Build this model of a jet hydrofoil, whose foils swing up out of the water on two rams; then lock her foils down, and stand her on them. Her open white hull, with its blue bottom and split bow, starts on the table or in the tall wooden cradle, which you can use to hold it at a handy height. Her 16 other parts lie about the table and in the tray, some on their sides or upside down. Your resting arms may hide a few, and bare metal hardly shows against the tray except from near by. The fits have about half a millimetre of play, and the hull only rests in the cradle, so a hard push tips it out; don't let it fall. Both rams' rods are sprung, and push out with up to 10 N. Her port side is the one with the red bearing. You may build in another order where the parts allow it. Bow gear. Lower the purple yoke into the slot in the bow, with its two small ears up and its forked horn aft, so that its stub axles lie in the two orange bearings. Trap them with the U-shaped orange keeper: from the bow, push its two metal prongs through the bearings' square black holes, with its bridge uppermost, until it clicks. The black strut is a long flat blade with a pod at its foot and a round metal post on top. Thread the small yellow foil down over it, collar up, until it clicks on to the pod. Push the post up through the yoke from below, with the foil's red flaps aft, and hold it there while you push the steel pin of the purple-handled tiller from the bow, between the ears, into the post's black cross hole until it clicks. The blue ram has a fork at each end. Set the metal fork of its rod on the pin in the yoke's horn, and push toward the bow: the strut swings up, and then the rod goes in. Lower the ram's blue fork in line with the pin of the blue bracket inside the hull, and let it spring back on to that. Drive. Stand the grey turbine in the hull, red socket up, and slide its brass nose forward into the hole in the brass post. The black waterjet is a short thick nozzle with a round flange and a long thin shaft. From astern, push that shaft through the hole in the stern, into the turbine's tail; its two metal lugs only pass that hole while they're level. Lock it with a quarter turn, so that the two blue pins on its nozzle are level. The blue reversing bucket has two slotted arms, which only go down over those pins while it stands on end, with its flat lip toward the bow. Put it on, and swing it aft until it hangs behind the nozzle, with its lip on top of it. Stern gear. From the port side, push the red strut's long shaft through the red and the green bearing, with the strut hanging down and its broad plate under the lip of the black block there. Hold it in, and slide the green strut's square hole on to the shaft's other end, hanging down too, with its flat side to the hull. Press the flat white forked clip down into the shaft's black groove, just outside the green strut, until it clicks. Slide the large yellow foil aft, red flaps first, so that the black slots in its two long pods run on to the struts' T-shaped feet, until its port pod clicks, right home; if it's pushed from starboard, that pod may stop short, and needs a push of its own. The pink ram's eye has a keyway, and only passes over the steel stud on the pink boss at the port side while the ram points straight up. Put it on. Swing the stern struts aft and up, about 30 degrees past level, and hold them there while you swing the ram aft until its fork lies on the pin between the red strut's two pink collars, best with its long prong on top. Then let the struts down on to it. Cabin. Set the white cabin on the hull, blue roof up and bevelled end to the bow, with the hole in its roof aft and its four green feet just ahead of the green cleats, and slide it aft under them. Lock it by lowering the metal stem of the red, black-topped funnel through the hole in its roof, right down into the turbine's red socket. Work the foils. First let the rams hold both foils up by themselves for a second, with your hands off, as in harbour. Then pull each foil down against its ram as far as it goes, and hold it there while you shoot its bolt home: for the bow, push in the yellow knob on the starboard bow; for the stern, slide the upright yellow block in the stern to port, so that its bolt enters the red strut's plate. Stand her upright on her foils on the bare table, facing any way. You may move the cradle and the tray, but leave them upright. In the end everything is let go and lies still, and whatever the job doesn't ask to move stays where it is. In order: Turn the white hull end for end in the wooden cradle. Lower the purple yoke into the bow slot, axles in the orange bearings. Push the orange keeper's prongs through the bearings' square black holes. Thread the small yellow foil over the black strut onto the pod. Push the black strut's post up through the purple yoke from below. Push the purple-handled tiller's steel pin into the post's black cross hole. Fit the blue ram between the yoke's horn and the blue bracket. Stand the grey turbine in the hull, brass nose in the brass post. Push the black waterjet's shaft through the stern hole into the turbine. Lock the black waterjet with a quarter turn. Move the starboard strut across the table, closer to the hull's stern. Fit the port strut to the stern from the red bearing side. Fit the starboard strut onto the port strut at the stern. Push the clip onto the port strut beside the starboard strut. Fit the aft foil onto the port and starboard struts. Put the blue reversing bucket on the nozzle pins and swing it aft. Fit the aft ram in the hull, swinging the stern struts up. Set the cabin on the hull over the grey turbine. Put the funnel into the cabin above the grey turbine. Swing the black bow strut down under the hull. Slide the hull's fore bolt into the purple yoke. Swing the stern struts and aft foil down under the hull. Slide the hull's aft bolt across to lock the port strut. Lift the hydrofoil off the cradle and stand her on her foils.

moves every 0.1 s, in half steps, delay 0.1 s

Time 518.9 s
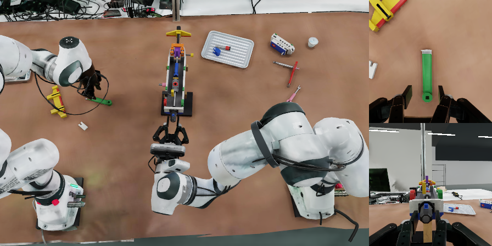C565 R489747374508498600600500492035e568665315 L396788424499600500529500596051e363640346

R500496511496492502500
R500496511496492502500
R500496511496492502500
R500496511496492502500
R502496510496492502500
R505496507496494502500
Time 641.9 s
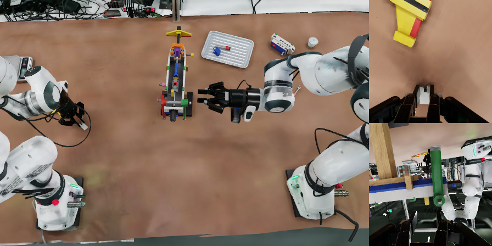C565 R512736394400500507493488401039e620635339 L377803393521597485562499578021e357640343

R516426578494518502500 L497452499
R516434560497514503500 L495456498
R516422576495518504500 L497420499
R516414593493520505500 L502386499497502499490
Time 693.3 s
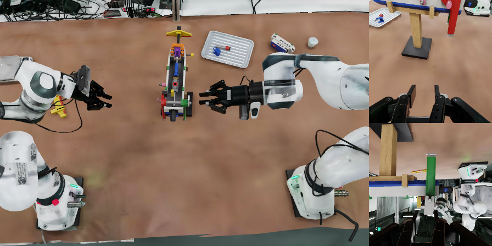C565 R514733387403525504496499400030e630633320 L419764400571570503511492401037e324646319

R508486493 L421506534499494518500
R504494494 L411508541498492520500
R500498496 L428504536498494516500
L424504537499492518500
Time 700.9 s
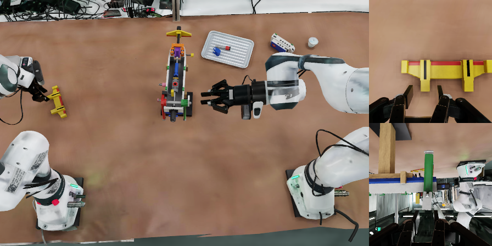C565 R515731386403524503496498400030e632633317 L331799428523597509541499409047e326651341

L502516506
L502516504
L502516504
L502512504
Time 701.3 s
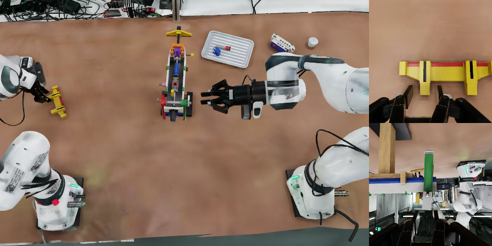C565 R515731386403524503496498400030e632633317 L331802428523597509541499409047e325653343

L502506504
hold
hold
hold
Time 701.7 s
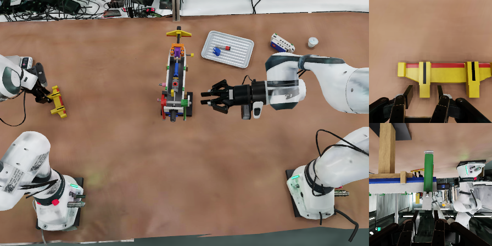C565 R515731386403524503496498400030e632633317 L332803429523597509541499409047e324654344

hold
L500498500498498501460
L499498498498498501460
L499498498498500501460
L499498498498500501469
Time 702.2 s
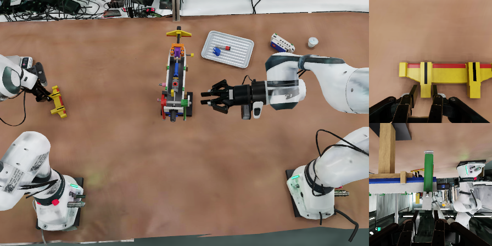C565 R515731386403524503496498400030e632633317 L332803429523597510542499409024e324654344

L498500496498500501481
L498500496498500501482
L498500496498500501482
L498500496
L498500496
L498500496
L498500496
L500500496
L500500496
L500500494
L500500494
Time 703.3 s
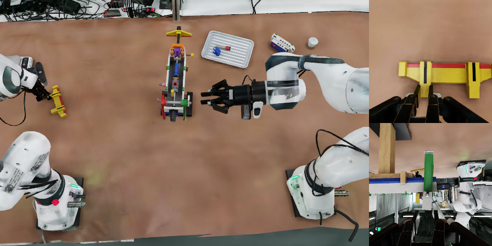C565 R515731386403524503496498400030e632633317 L332803429523597510542499409018e324654344

L500498494
L500498494
L500498494
L500498494
L500498494
L500500494
L500498494
L500498494
L500498494
L500500494
L500498494
L500498494
L500498494
L500498494
L500498494
L500498494
L500500496
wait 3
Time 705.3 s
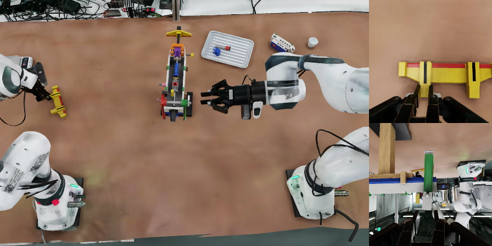C565 R515731386403524503496498400030e632633318 L332803429523597509542498409018e325654344

R500484526489506505500 L499494498
R502470553478510509500 L499488498
R502464564474514511500 L500486500
R505460580471516514500 L501472502
R505458587467516515500 L502458504
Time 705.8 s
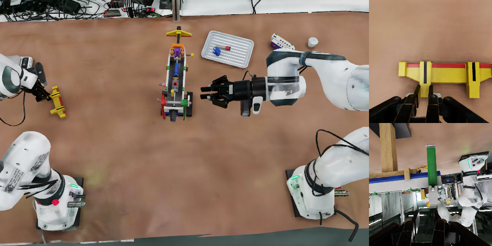C565 R515727391403522506492489401030e632633319 L331803428523597508541498409018e325653344

R506464578469514515500 L502454504
R505462576469514515500 L507432506504500498490
R503462572469514515500 L512416508
R502460573470514517500 L517400510
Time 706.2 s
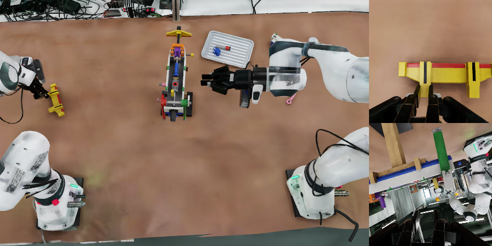C565 R516722403402518511484473405030e631633322 L331797429522597508542498409018e328650342

R503468555479510513500 L512422504504504500490
R504468557477510514500 L526440517508510503490
R505466561476512514500 L544456534510514504490
R505460571472514516500 L566462551512516504490
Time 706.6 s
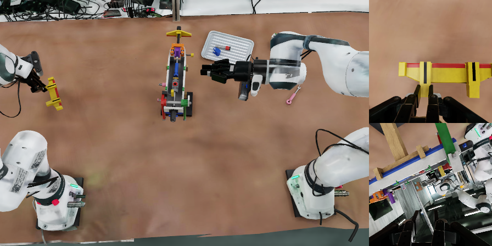C565 R515717411402515515480461410030e631633324 L334786431521598508541499409018e334645338

R504468559479510513500 L556470546511512500490
R506468562477512514500 L557468555512512502490
R505468565476514514500 L558464563514510503490
R506464573471516514500 L566460572515510505490
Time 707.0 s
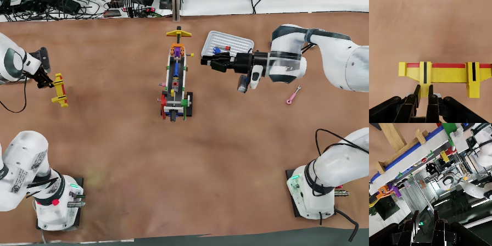C565 R516712418403512519478449417030e630633326 L342783436520598508533501406018e337644339

R505470561479514511500 L554466562514508503490
R505468565477514512500 L557464561514508503490
R505466569476516514500 L557462561515510505490
R506462579472518516500 L566458566515512505490
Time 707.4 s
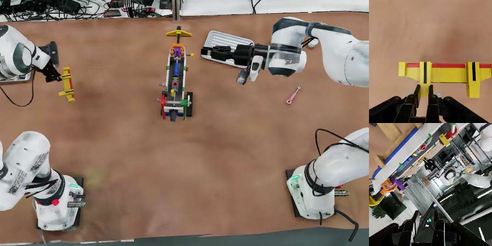C565 R516708426403511522476439425030e629633328 L352780442519598511528505404018e341644342

R506470567479516513500 L551464557514508503490
R500472569477516512500 L558460556514508503490
R493470572475516512500 L561458555517510504490
R489466578473518513500 L569454558517510504490
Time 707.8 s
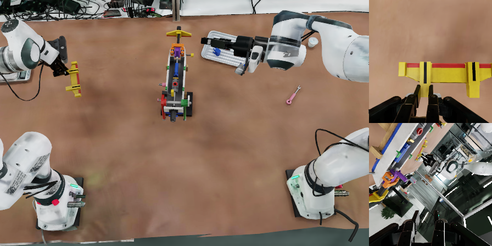C565 R516704434404509527474429434030e628633331 L361776448517598514522510403018e343643343

R490472567481514512500 L557462550514508503490e509500505
R476484553489512509500 L561458549514508503490e509500505
R462496544492508507500 L565456549515510500490
R449502538493506505500 L575452552517510500490
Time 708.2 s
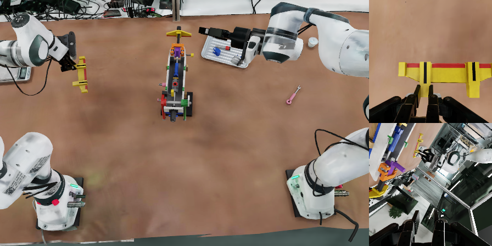C565 R513700442405508532474423442030e625634334 L370772453516597517516514402018e346643345

R456502529495504504500 L561460544514508498490
R468500522497504503500 L566458545516508498490
R485498517497504503500 L569454543516508498490
R496494512499506503500 L579450546517510500490
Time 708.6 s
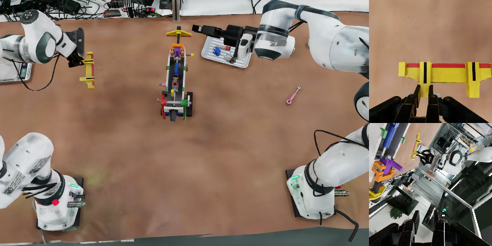C565 R508701445405508532474422443030e622635339 L380768457516597520511518402018e348643346

R499492509499506503500 L562456540514508498490
R500492506499506503500 L567452537514508498490
R500492504 L571448536516508498490
R500492504 L580444538518510497490
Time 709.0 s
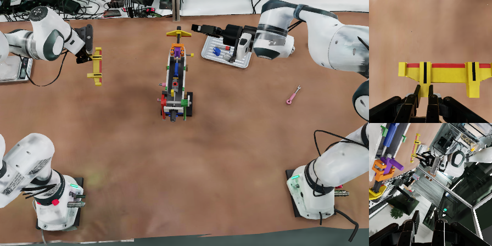C565 R507701446406509532474422444030e621635339 L390763460517596523506522403018e351642346

R500492504 L563452533516506498490
R500492504 L567450531516508498490
R501492502 L570448530516508498490
R501494502 L581442530517510495490
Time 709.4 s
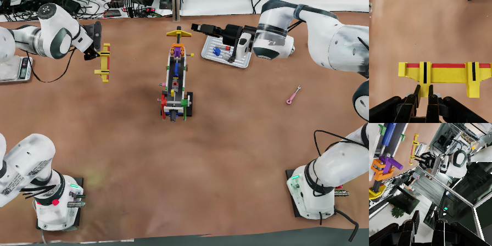C565 R507701446406508533474421445030e621635339 L401758462519595527501527404018e354642346

R503496501 L565450527514506497490
L568448524516506496490
L570446523516506496490
L581440523517508495490
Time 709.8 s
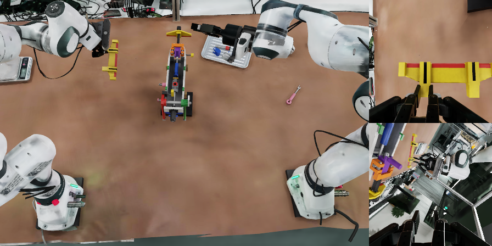C565 R507700447406508534474421445030e621635339 L411754463521593530497531405018e357641346

L565448521515506494490
L568446520515508494490
L572442518515508494490
L582438516517508493490
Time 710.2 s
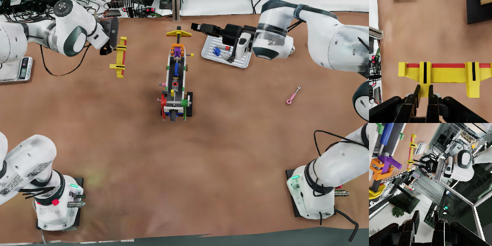C565 R507700447406508534474420445030e621635339 L422749463523592533493535407018e360640346

L565446517514506492490
L568444513514506492490e506498498
L570440513514508492490
L580434511516508491490
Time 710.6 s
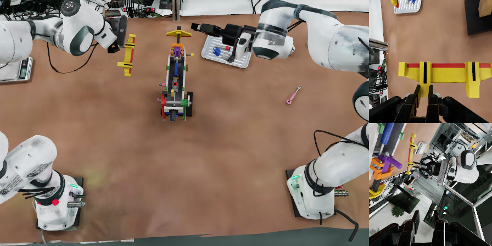C565 R507700447406508534474421445030e621635339 L432744462526590535489539409018e362640345

L565442512514506492490
L568440509513506490490
L571438505513506490490
L581432502515508490490
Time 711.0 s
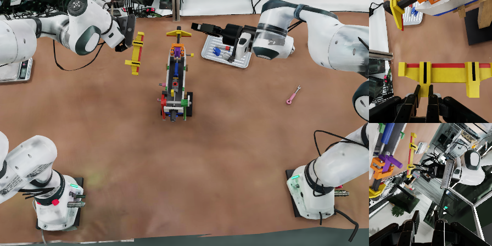C565 R507700447406508534473421445030e621635339 L442738461529588537485542411018e364639345

L563440507513506490490
L566438503513506490490
L567436501513506490490
L578428496514508488490
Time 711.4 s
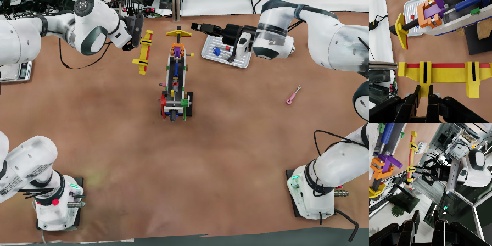C565 R507700447406508534473421445030e621635339 L452733458533586539482546413018e366639344

L563438500513504488490
L566434497513504488490
L567432494513504488490
L578426490512506487490
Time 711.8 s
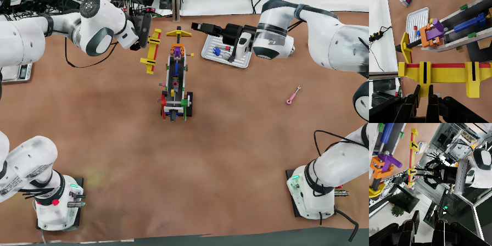C565 R507700447406507534474421445030e621635339 L462728455536584540479550416018e368638342

L562434494510504487490
L563432491510504487490
L563432491510504487490
L565430491511504485490
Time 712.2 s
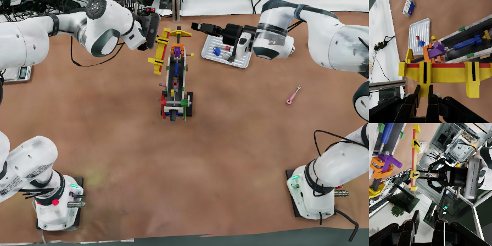C565 R507700447406507534474421445030e622635339 L471722451540582541476553418018e370638341

L562432492509504485490e506498493
L552436494509504485490e504498494
L543442500508502488490
L535446505508500488490
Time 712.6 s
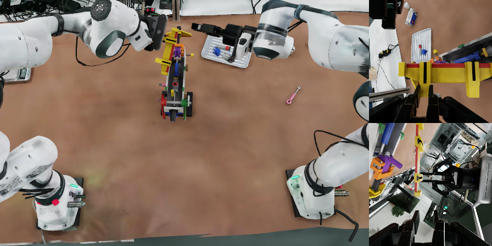C565 R507700447406508534473421445030e622635339 L479717447544580542474555421018e371637340

L529450508506500489490
L525450509506500489490
L525452509506500489490
L525452509506500489490
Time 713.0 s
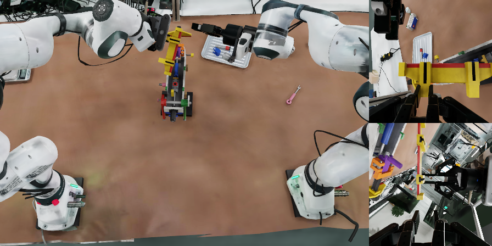C565 R507700447406508534473421445030e622635339 L482715446545579542474557422018e371637340

L525452509506498489490
L523454510506498489490
L518456512506498489490
L513460516506498489490
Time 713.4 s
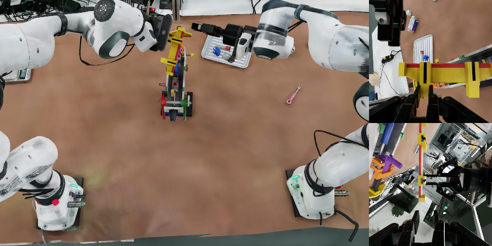C565 R507700447406508534473421445030e622635339 L485714444546578542473557422018e372637340

L509462518505498491490
L508462519505496491490
L508464519505496491490
L508464519505496491490
L508464519505496491490
L508464519505496491490
L508464519505496491490
L506468515503498492490
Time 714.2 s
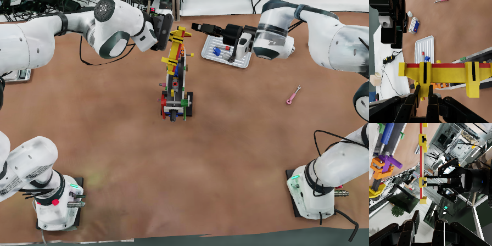C565 R507700447406508534473421445030e622635339 L486712445547577543474558423018e372637340

L502478510502498495490
L500490506
L499496503
hold
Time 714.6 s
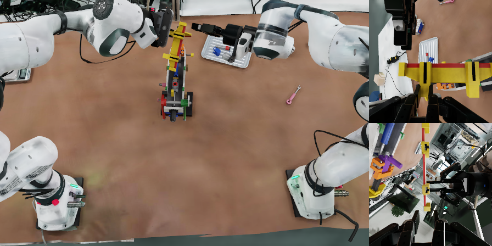C565 R507700447406508534473421445030e622635339 L486709446549575544476560423018e372637339

hold
R483502505500498500500
R466504512
R467504514
R457504522
R454510530
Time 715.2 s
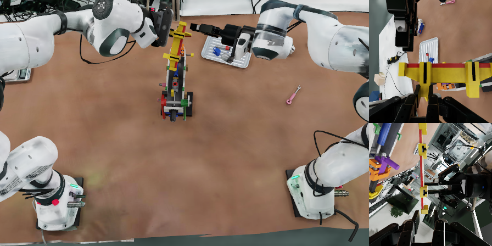C565 R506699445406507533474421444030e621635339 L486709446549575544477560423018e372637339

R453514534
R460516534
R463518532
R465516530
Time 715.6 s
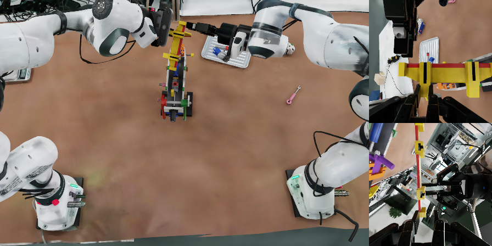C565 R502699447406506533476421444030e619636341 L486709447549575544478560423018e372637339

R464516528
R467514526
R466516527
R466514527
